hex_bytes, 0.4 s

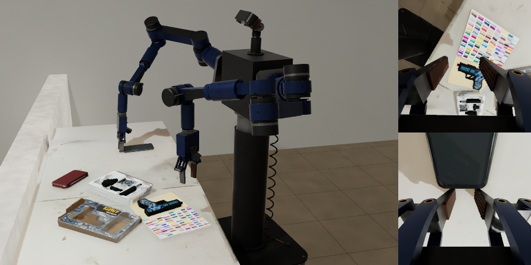R -406 836 2056, -9 100 -3, 30 0 -95, 33. L -41 703 1433, 0 100 0, -62 0 -78, 53. Base. Head -8 55. Camera 853, 0 34 94, 100 0 0

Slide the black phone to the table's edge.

BD17EE7A17F483D7FF8D880480080080080080048C8008008007FE80A
